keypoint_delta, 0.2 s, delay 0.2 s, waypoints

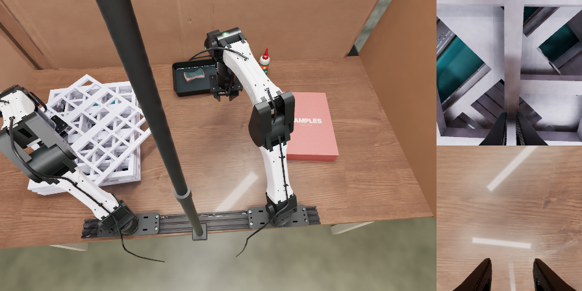R 19 677 546, 0 100 6, 100 -1 8, 35. L -550 750 410, -3 100 2, 59 0 81, 8. Camera 873, -1 88 47, 100 1 0

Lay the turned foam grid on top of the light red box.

R500500500505499500496499499 L573475525495499499499499517
